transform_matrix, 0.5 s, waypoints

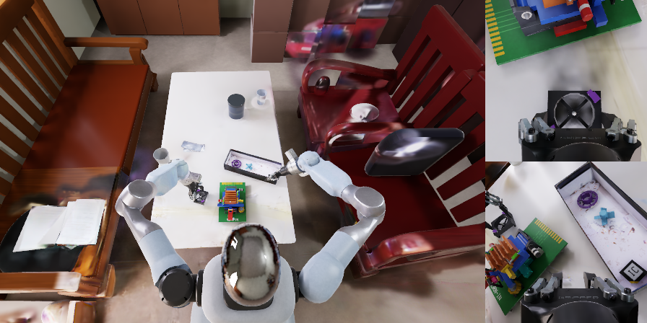R 578 -148 140, 12 57 -81, 64 -67 -38, 32. L 531 235 17, -8 -25 -97, -95 32 0, 78. Camera -90 32 1383, 53 -3 -85, -3 -100 2
right matrix: 0.755 0.644 0.121 0.578 0.476 -0.667 0.573 -0.148 0.450 -0.375 -0.810 0.140; gripper: 0.032
left matrix: -0.311 -0.947 -0.081 0.531 -0.913 0.322 -0.249 0.235 0.262 -0.004 -0.965 0.017; gripper: 0.078

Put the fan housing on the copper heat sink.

right matrix: 0.755 0.644 0.121 0.578 0.477 -0.667 0.573 -0.148 0.450 -0.375 -0.811 0.140; gripper: 0.033
left matrix: -0.311 -0.947 -0.082 0.531 -0.914 0.321 -0.248 0.233 0.261 -0.002 -0.965 0.031; gripper: 0.037
